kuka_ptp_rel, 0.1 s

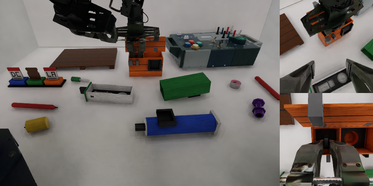R joints 40 44 -17 -14 53 49, 451 44 72, 26 -1 -97, -1 -100 0, 10. L joints -27 -10 57 20 -7 -17, 323 121 186, 66 -36 -66, -51 -86 -3, 49. Camera -111 29 324, 80 1 -60, 0 -100 -1

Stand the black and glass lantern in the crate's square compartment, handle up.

R: PTP_REL {A1 0.01, A2 -0.59, A3 -0.48, A4 0.03, A5 0.77, A6 -0.16}
R: GRIP(21.5)
L: PTP_REL {A1 -0.35, A2 -1.24, A3 0.38, A4 1.36, A5 3.95, A6 1.00}
L: GRIP(50.2)
